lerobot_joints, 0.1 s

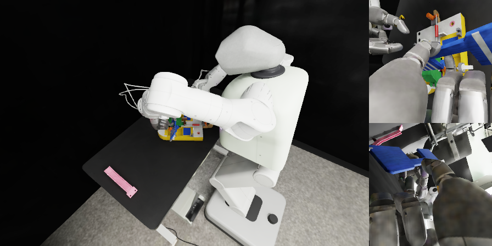R joints 95 -41 -31 96 -69 -33 23, 387 33 241, -17 80 -58, -85 -42 -32, 26, tips -45 -79 197, -44 -114 198, -24 -79 96, -4 -83 91, 16 -88 80. L joints 132 -32 -65 92 14 26 -31, 378 138 232, -61 -62 -49, 30 40 -87, 15, tips -41 82 194, -42 105 194, -25 76 100, -5 79 94, 14 83 85. Camera -22 656 935, 36 -57 -74, -84 -54 0
{"right_j1.pos": 95.4, "right_j2.pos": -41.0, "right_j3.pos": -31.3, "right_j4.pos": 96.1, "right_j5.pos": -69.0, "right_j6.pos": -32.9, "right_j7.pos": 22.6, "right_grip.pos": 27, "right_thumb_x.pos": -45.0, "right_thumb_y.pos": -78.7, "right_thumb_z.pos": 196.5, "right_index_x.pos": -43.7, "right_index_y.pos": -113.5, "right_index_z.pos": 197.5, "right_middle_x.pos": -23.9, "right_middle_y.pos": -78.6, "right_middle_z.pos": 96.1, "right_ring_x.pos": -4.4, "right_ring_y.pos": -82.7, "right_ring_z.pos": 90.5, "right_little_x.pos": 16.4, "right_little_y.pos": -88.1, "right_little_z.pos": 79.7, "left_j1.pos": 132.1, "left_j2.pos": -32.4, "left_j3.pos": -64.8, "left_j4.pos": 92.0, "left_j5.pos": 14.1, "left_j6.pos": 25.8, "left_j7.pos": -30.6, "left_grip.pos": 16, "left_thumb_x.pos": -40.9, "left_thumb_y.pos": 82.5, "left_thumb_z.pos": 193.7, "left_index_x.pos": -41.6, "left_index_y.pos": 105.5, "left_index_z.pos": 194.0, "left_middle_x.pos": -24.9, "left_middle_y.pos": 76.5, "left_middle_z.pos": 99.5, "left_ring_x.pos": -4.7, "left_ring_y.pos": 78.7, "left_ring_z.pos": 94.2, "left_little_x.pos": 14.1, "left_little_y.pos": 82.5, "left_little_z.pos": 84.6}

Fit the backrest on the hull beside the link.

{"right_j1.pos": 96.2, "right_j2.pos": -40.4, "right_j3.pos": -31.1, "right_j4.pos": 94.9, "right_j5.pos": -70.0, "right_j6.pos": -33.0, "right_j7.pos": 22.9, "right_grip.pos": 27, "right_thumb_x.pos": -45.2, "right_thumb_y.pos": -78.4, "right_thumb_z.pos": 196.6, "right_index_x.pos": -43.9, "right_index_y.pos": -114.0, "right_index_z.pos": 197.7, "right_middle_x.pos": -23.9, "right_middle_y.pos": -78.6, "right_middle_z.pos": 96.1, "right_ring_x.pos": -4.3, "right_ring_y.pos": -82.5, "right_ring_z.pos": 90.7, "right_little_x.pos": 16.3, "right_little_y.pos": -88.2, "right_little_z.pos": 79.6, "left_j1.pos": 132.6, "left_j2.pos": -30.7, "left_j3.pos": -64.5, "left_j4.pos": 91.3, "left_j5.pos": 15.7, "left_j6.pos": 24.1, "left_j7.pos": -31.1, "left_grip.pos": 0, "left_thumb_x.pos": -41.2, "left_thumb_y.pos": 81.9, "left_thumb_z.pos": 194.0, "left_index_x.pos": -41.6, "left_index_y.pos": 105.5, "left_index_z.pos": 194.0, "left_middle_x.pos": -24.9, "left_middle_y.pos": 76.5, "left_middle_z.pos": 99.5, "left_ring_x.pos": -4.8, "left_ring_y.pos": 78.7, "left_ring_z.pos": 94.1, "left_little_x.pos": 14.1, "left_little_y.pos": 82.5, "left_little_z.pos": 84.6}
